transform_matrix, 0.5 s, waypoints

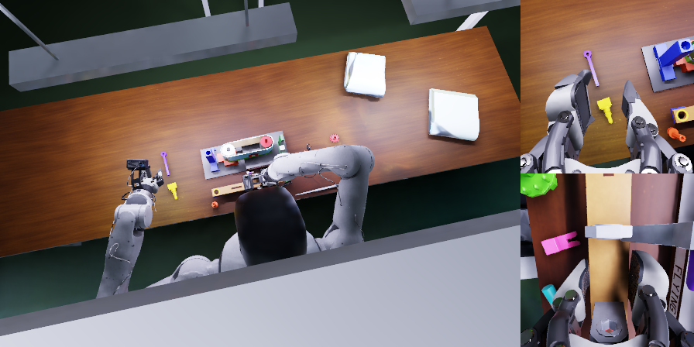R 342 -23 53, 0 46 -89, 100 1 0, 39. L 420 371 294, 76 -15 -63, -19 -98 0, 29. Camera 63 16 1425, 23 -4 -97, -20 -98 -1
right matrix: -0.012 1.000 -0.002 0.342 0.888 0.011 0.460 -0.023 0.460 0.004 -0.888 0.053; gripper: 0.039
left matrix: 0.617 -0.194 0.762 0.420 -0.123 -0.981 -0.150 0.371 0.777 -0.001 -0.629 0.294; gripper: 0.029

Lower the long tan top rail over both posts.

right matrix: -0.012 1.000 -0.015 0.462 0.877 0.018 0.481 -0.012 0.481 -0.007 -0.877 0.198; gripper: 0.022
left matrix: 0.618 -0.194 0.762 0.420 -0.122 -0.981 -0.151 0.371 0.776 0.000 -0.630 0.294; gripper: 0.030
